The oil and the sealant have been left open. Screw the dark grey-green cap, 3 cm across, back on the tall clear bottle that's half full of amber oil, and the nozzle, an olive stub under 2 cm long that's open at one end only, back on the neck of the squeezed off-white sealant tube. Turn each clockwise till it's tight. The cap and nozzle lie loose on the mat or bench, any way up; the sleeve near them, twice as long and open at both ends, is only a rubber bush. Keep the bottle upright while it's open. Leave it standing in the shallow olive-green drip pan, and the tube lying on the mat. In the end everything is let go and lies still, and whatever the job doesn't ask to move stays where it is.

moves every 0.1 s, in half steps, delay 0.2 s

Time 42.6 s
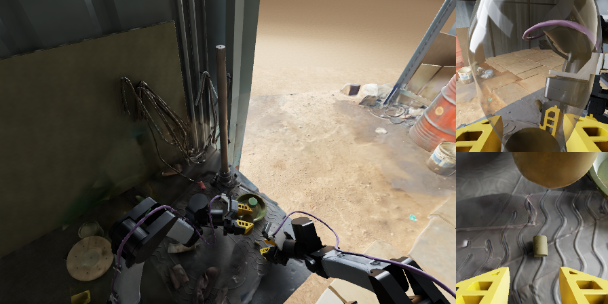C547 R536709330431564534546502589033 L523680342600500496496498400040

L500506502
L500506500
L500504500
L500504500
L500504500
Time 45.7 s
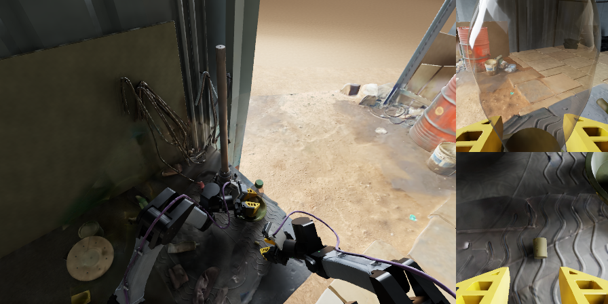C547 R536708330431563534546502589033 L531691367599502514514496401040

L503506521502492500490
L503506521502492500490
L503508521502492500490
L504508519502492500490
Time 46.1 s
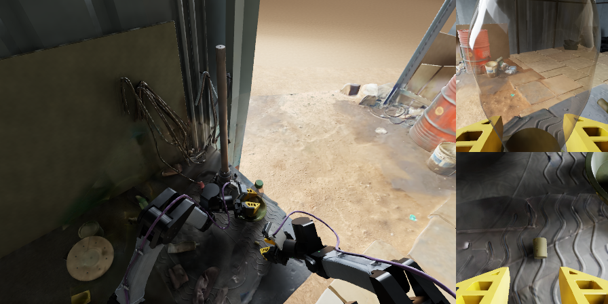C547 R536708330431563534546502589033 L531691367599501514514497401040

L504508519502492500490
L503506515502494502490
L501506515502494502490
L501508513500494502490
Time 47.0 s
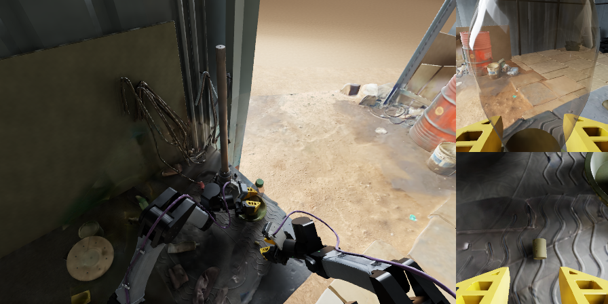C547 R536708331431563535546502589033 L532691368599500515515498401040

L499508506
L499506506
L499506504
L499506504
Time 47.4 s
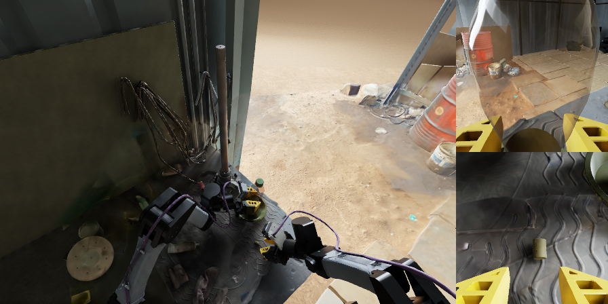C547 R536708331431563535546502589033 L532691369599499516516498401040

L499506504
L499506504
L499506504
L499506504
L499506504500498502540
L499506504500498502540
L500504500498500502537
L502494490498506500510
L503488486500508498505
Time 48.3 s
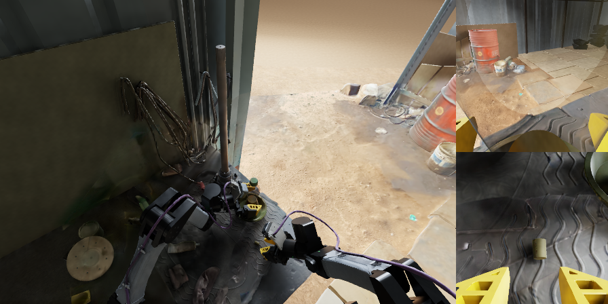C547 R536708331431563535546502589033 L532693371598501520520498402081

L501486488500508498500
L503486488500508498500
L501488488500508498500
L498488489500506498500
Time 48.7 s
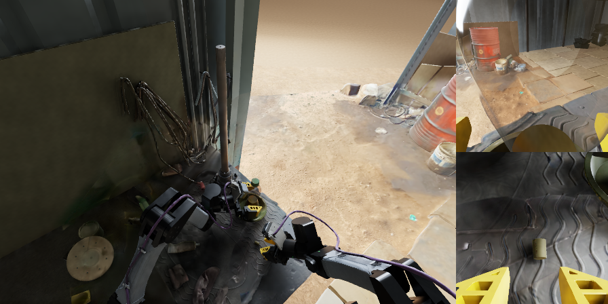C547 R536708331431563535546502589033 L532694371598502521521498402088

L498488491
L477488491
L458488488
L426488483
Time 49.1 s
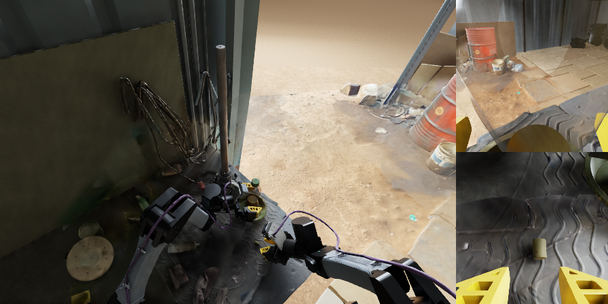C547 R536708331431563535546502589033 L532694370598502518518498402088

L408476479505502495500
L409458477510502492500
L417450475512504491500
L432458464511500498500
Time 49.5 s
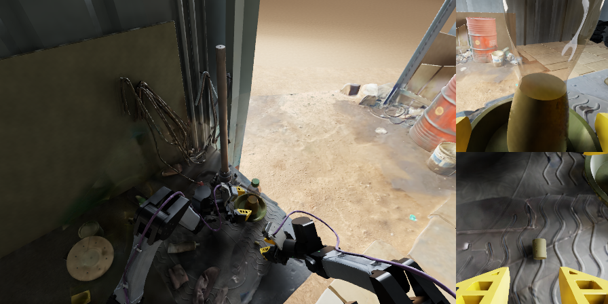C547 R536708331431563535546502589033 L520698369598506520520493402088

L437466459508496508500
L433478444507488524493
L424492436505482540493
L415512433500478553488
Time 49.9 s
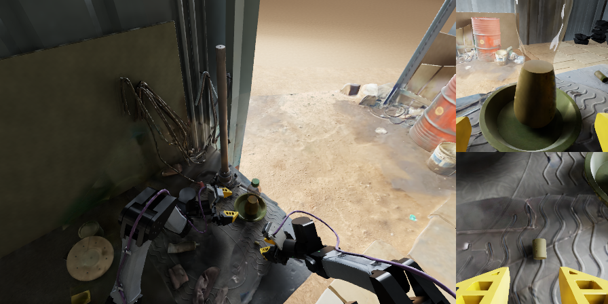C547 R536708331431563535546502589033 L508695365597507522523494403086

L411532439496476561492
L408552442489480567490
L407568438484484570494
L405574431479492573491
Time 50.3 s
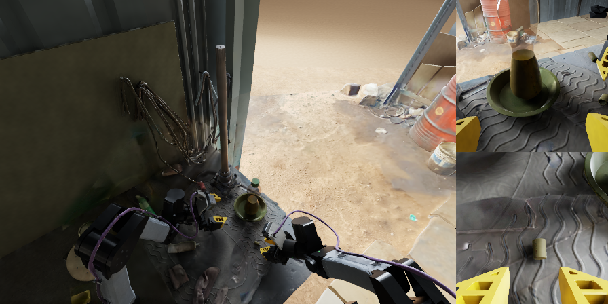C547 R536708331431563535546502589033 L497690355592525531531503405073

L403578421475498576494
L397578411470508579494
L395566411469514581500
L391552410468524579500
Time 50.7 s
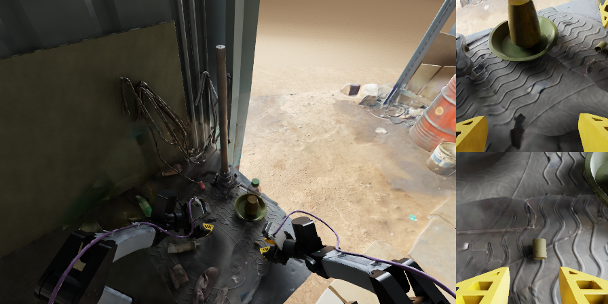C547 R536708331431563535546502589033 L484695347577554533534509406062

L389546401464532578500
L402540408465532566500
L421532414468530552500
L447526435476520535500
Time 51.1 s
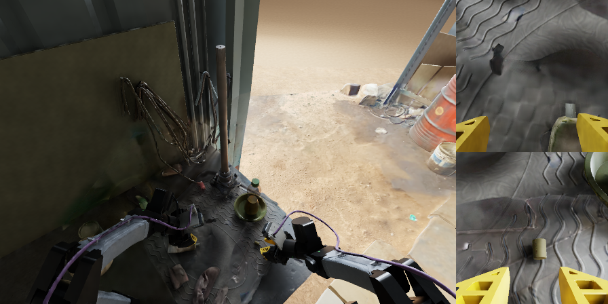C547 R536708331431563535546502589033 L471700339556581519523507403060

L466520451483514523500
L479514467487508513500
L485510476490506510500
L488508481490504506500
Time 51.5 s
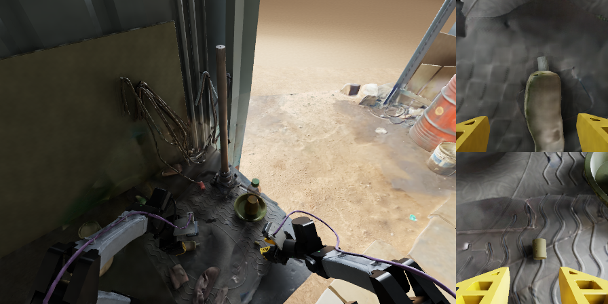C547 R536708331431563535546502589033 L464702332544590508513502401060

L489506483492502506500
L492504488493500505500
L495502493
hold
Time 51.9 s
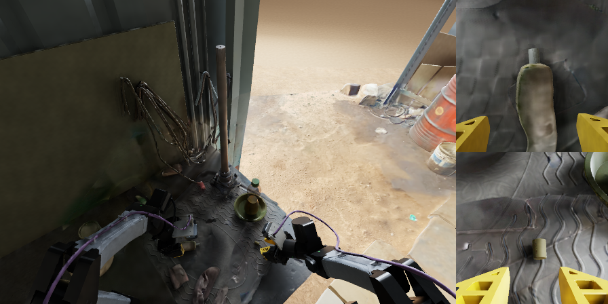C547 R536708331431563535546502589033 L463703330541591504512499401060

hold
hold
hold
hold
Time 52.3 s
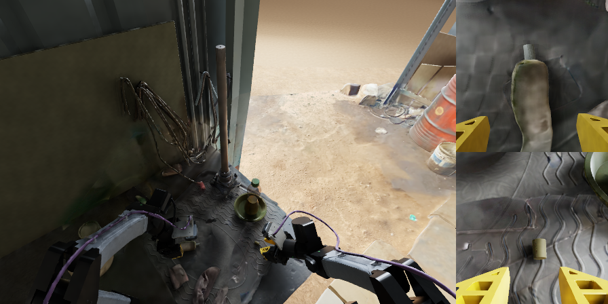C547 R536708331431563535546502589033 L462703330540591503512498401060

R495504505 L503508503500498500500
R490508510502498500500 L505516503500494500500
R481516518 L511530505502490500500
R474526523502496498500 L515542505502486498500
R472526522 L516550504502488498500
R473522519 L516548502500490498500
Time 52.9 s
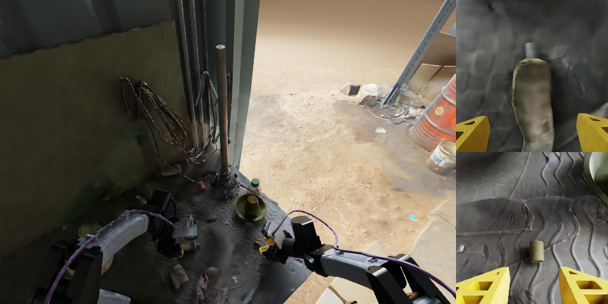C547 R536709332431564534546502589033 L462705330540592503513498401060

R476516515506498501500 L515534505502494498500
R481514512 L513526505504494499500
R485510511 L512520503
R486508507 L509520498
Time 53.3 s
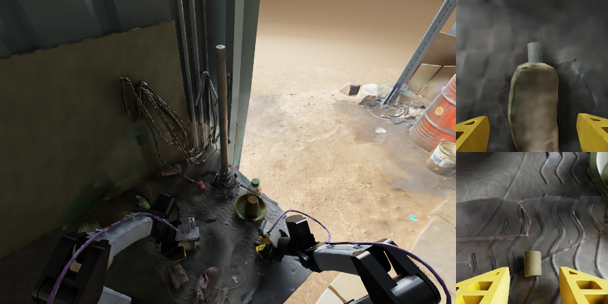C547 R533713334431564533545503589033 L464710331539592504517497401060

R488508506 L507518495
R489508502 L506516493
R491508502 L506514491
R492508500 L506512491
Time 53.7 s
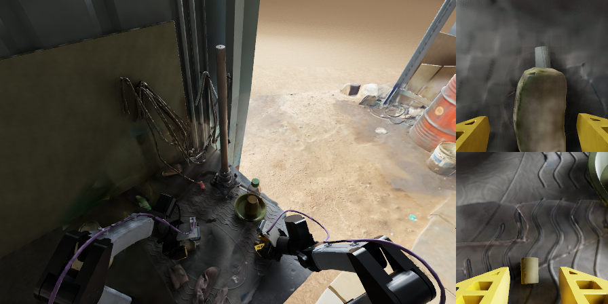C547 R532713335430563534545502589033 L464711332539592506518499402060

R492510500 L506512491
R494508501 L504510493
R498504502 L502504498
hold
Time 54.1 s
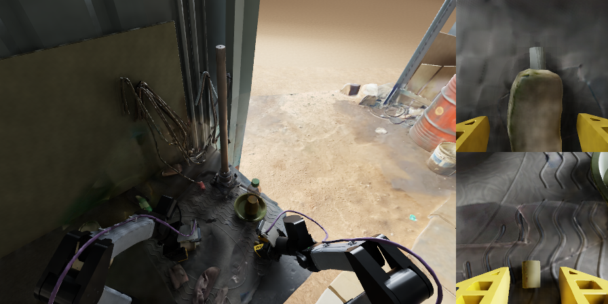C547 R531713335430563534545501589033 L465712331539592505518498402060

hold
hold
hold
hold
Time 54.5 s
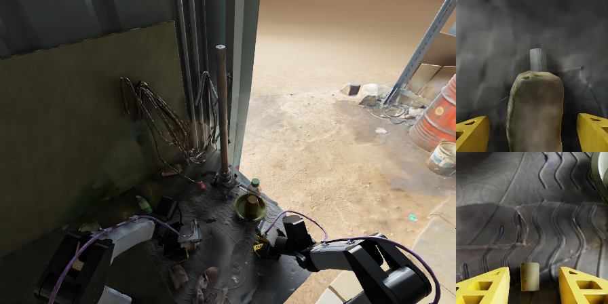C547 R531713335430563535545501589033 L465713331539592506519498402060

R500502498500500500467 L500500498500502500460
R500502498500500500467 L500500498500502500460
R500502498500500500487 L500500498500502500460
R500502498500500500488 L500500500500502500463
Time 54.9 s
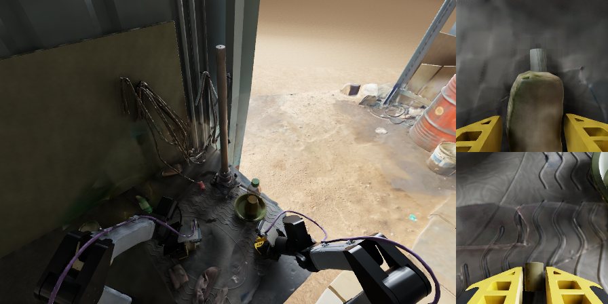C547 R531714335430563534545501589013 L465713331539592506519498402040

R500502498500500500488 L500500500500502500463
L500500500500502500463
hold
hold
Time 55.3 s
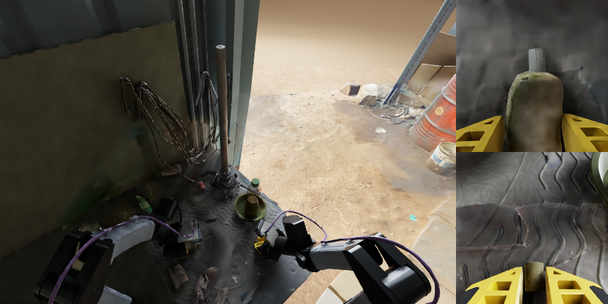C547 R531713335430563535545500589013 L465713331539592506519498402038

R503502497
R503502497
R503502497
R503502497
R503502497
R503502497
R502502498
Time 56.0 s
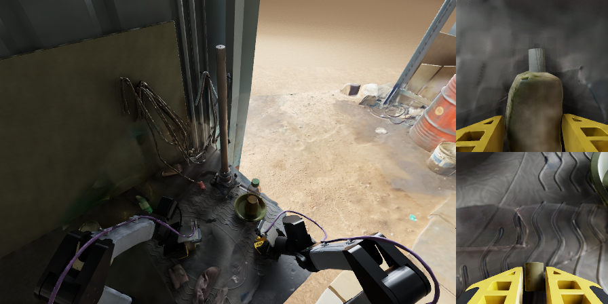C547 R531713336430563535545500589013 L465713331539592506518498402038

R502502498
R503502497
R500502498
R500494498 L500490502
R500484500 L500482502
R496464499505498495490 L509460504499504494490
R492446498510496490490 L517438506496510491490
R479432495532486475490 L554424514492526480490
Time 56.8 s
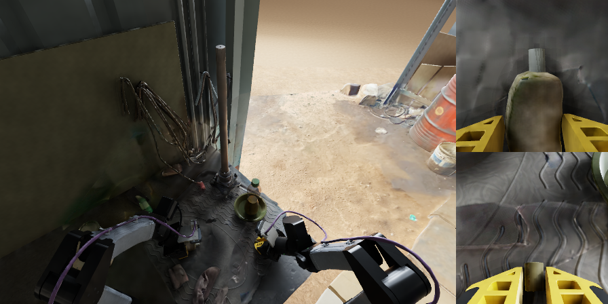C547 R531713335431563535545501589013 L465713330539592505518498402038

R466430496550476460490 L585420513489540469490
R458436495566470445490 L618438504481550465490
R462442497576470435490 L638454490477558464490
R467442503581474432490 L635464485477552466490
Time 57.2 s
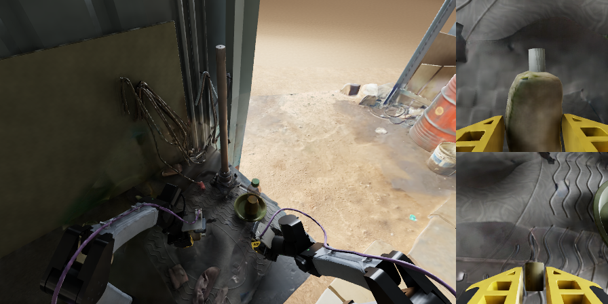C547 R526704333433564539536482592013 L473703337547588501506498400038

R472438508585476433490 L624464487480546469490
R482442516572484445490 L584470484483530476490
R491446521559490458490 L553474481486520482490
R501456525541498472490 L523480479488510489490
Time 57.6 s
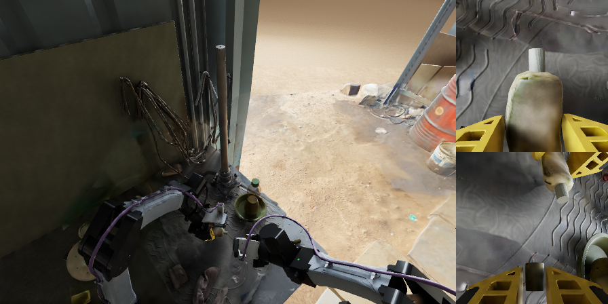C547 R518698329443566550507444582013 L493700339556581481478492403038

R503462521526502483490 L512484482489506493490
R502464519518502494490 L509486486491504494490
R498466516513502497490 L509488486491502494490
R495466513510502500490 L509488488491502494490
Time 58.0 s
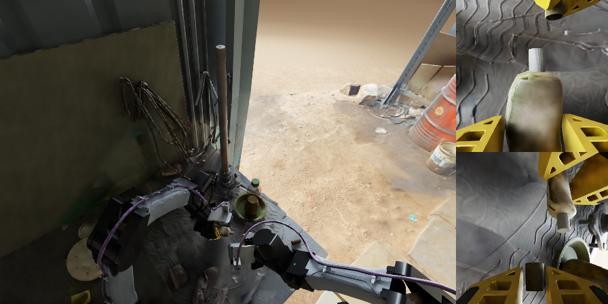C547 R518696330451564559495430571013 L496698338557578476473491404038

R493466511508502502490 L509488488491502496490
R494470509508502502490 L509490490493502496490
R495480503 L506494493
R500494500 L501498494
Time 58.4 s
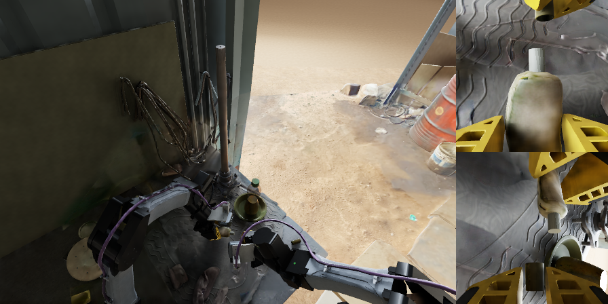C547 R517693332452562562495428569013 L497697338558577474472489405038

hold
hold
hold
hold
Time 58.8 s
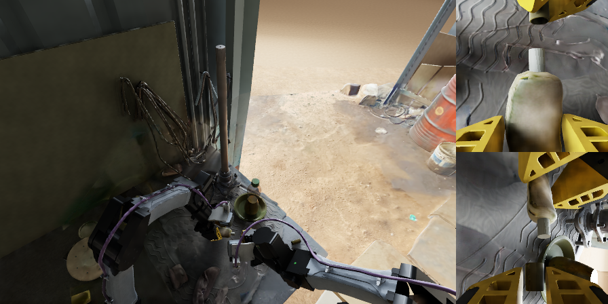C547 R517692332452561563495427568013 L498697337559576472471487405038

hold
R495498503
R493496505500502500490
R488496508500504498490
R486500507499506494490
R488508506497506493490
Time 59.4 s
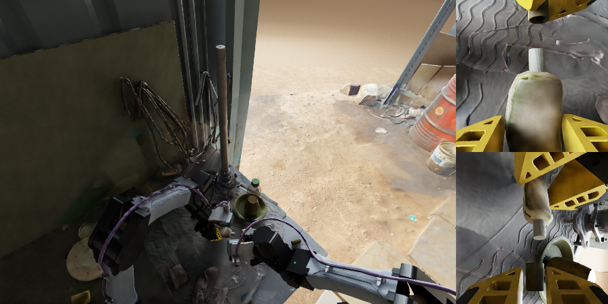C547 R517690332452561563495426567013 L498697337559576472471487405038

R491522504495506493490
R493528505494506492490
R493528503493506494490
R493524503493506496490
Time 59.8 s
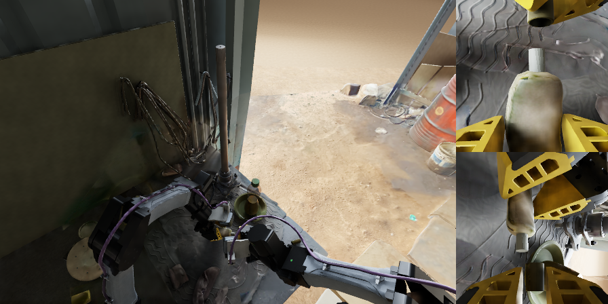C547 R514688333453560565495425565013 L498697337559576472471487405038

R496522501495504497490
R498522500495504497490
R500524500495504497490
R500522500494504499490
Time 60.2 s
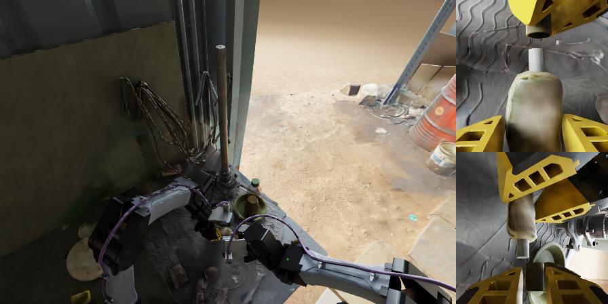C547 R513688334454561565494425566013 L498697337559576472471487405038

R500522500494504499490
R500522500494504499490
R500518500
R500510500
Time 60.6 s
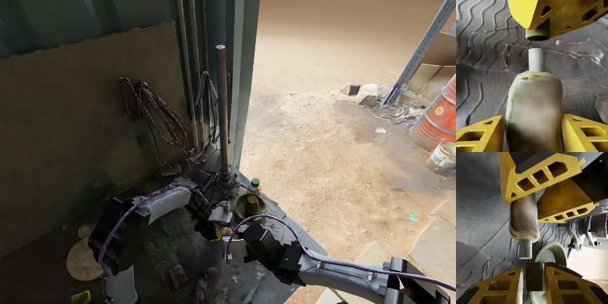C547 R513690334455561565494426566013 L498697337559576472471487405038

hold
hold
hold
hold
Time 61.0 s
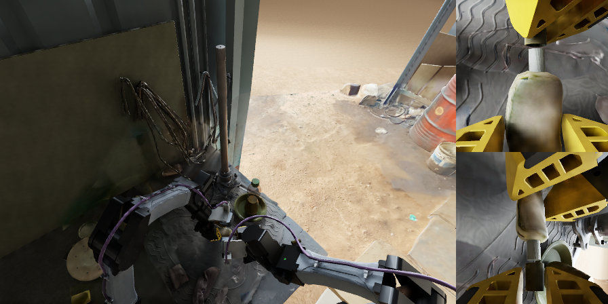C547 R513691334456563564495427568013 L498697337559576472471487405038

R498500500
R494502501
R492502500
R489502504
R487500505
R482500506
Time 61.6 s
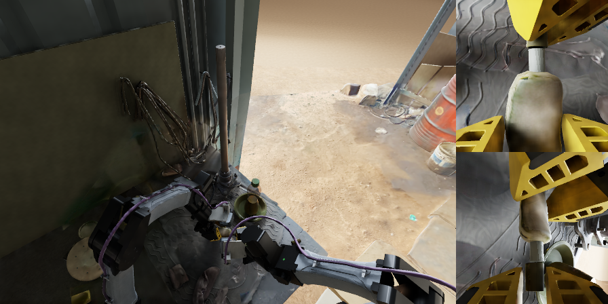C547 R513692334457563564494427568013 L498697337559576472471487405038

R480502506
R487502503
R489500504
R491500502
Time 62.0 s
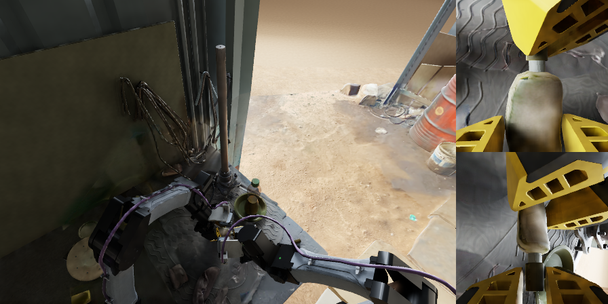C547 R510693334457563564494427568013 L498697337559576472472487405038

R491500502
R493500503
R496498501
R496498501
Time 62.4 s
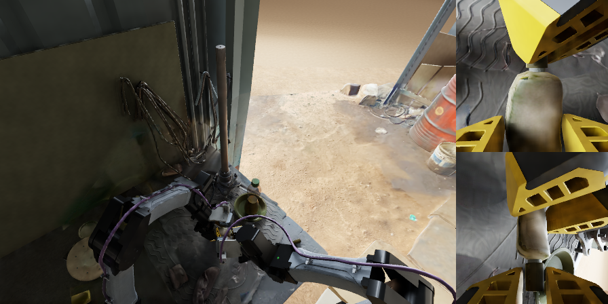C547 R509693335457563564494427568013 L498697337559576472471488405038

R496498501
R496498501
R496498501
R496498501
R498498502
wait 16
R498498500500496502525
R498498500502492502525
R500498500502474509520
R506506493504454511500 L496504501
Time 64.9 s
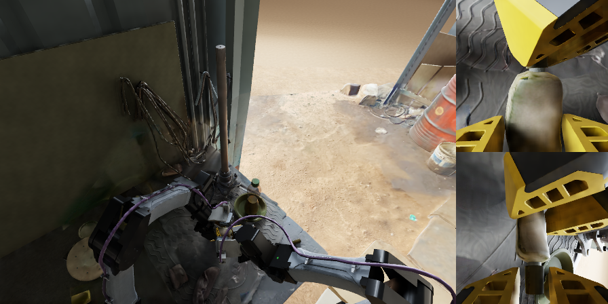C547 R509692335456562565496426567027 L498697337560575472471487405038

R513512489513432515500 L493506503505500505490
R510504482526414522500 L493506503503500505490
R497488475539404527500 L493506503503500505490
R486478470550400532500 L494506501503500505490
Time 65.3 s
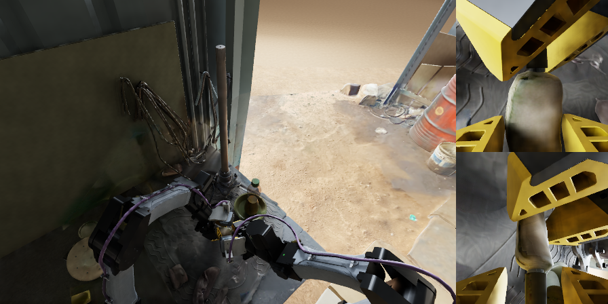C547 R510694337441557557489425565037 L499696337561574472471487405038

R481484465547414527500 L494506501503500505490
R487492458539430519500 L494504501
R491490459526452512500 L494504499
R498494465515470507500 L496502499
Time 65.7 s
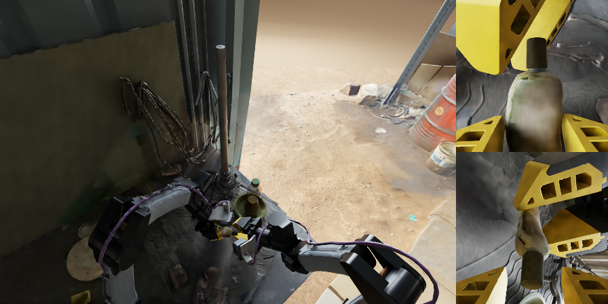C547 R509693339416538538480412543037 L498697337560575472472487405038

R505508470506482501500
R509516477498490498500
R511518480497492497500
R512518482497494497500
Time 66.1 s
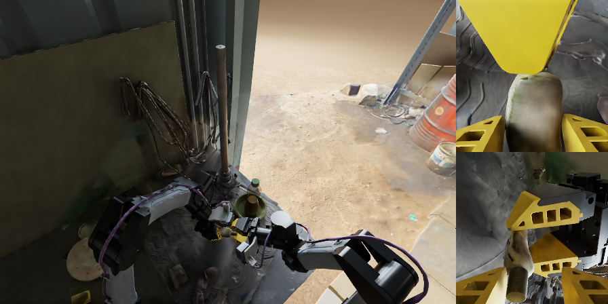C547 R507690336409529529480407530037 L498697337559576473472488405038

R511518486495496495500
R508514492495498495500
R505512495495500495500
R505512495495500497500
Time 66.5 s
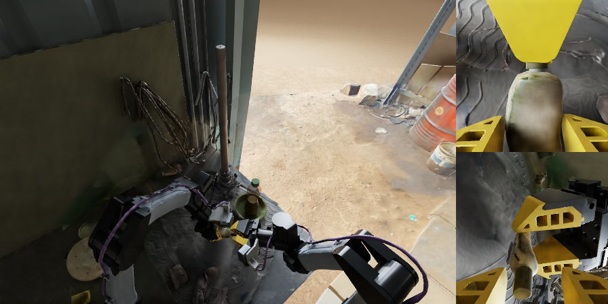C547 R508691335408529526479406529037 L498697337559576472472487405038

R505512497495502497500
R505510497495502497500
R502506498
hold
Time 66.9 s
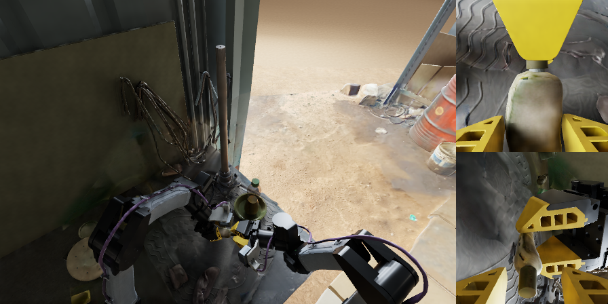C547 R508692334408529526478407529037 L498697337559576472472487405038

hold
hold
R502496502
R502496502
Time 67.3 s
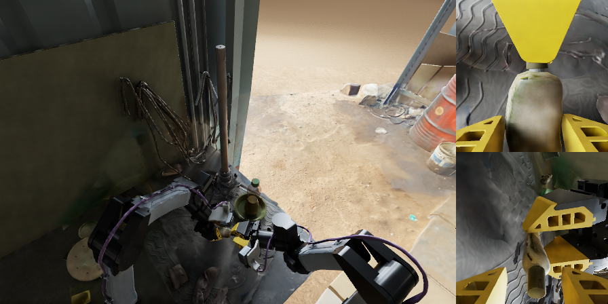C547 R508693334408531525477408531037 L498697337559576473472488405038

R502496502
R500496502
R500496502
R499496504
R500498502
R500498502
hold
R500498502500500500463
R500500502500500500463
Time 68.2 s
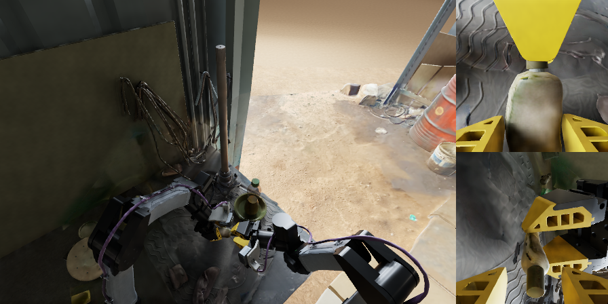C547 R508692334408531525477408531037 L498697337559576473472488405038

R500500502500500500485
R500500502500500500488
R500500502500500500488
R500500502500500500488
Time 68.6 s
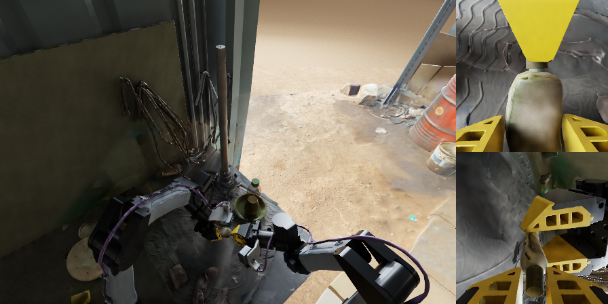C547 R508692334408531526478408531013 L498697337559576473472488405038

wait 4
R498500502
R491502504
R487504505
R480506508
R478506507
R479506510
R480504508467510511490 L503498497
R478502507434522520490 L505496495
R478500507406530528490 L505496495
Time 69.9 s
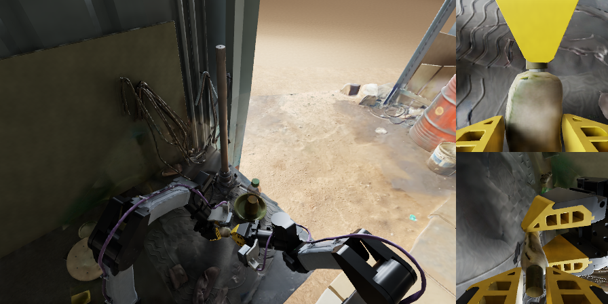C547 R508693335408531525478408533013 L497697337558577474473488405038

R478500507392536531490 L508494494
R478500507384538533490 L508494494
R478502505381538535490 L508494494
R478502505379538536490 L508494494
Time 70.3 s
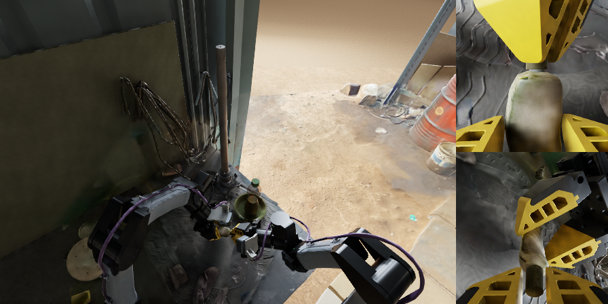C547 R507693335408531526496429571013 L497698338558577474473488404038

R478504507377538536490 L508494494
R478504505377538536490 L508494494
R478504505377538536490 L508496494
R480504506377538536490 L508494494
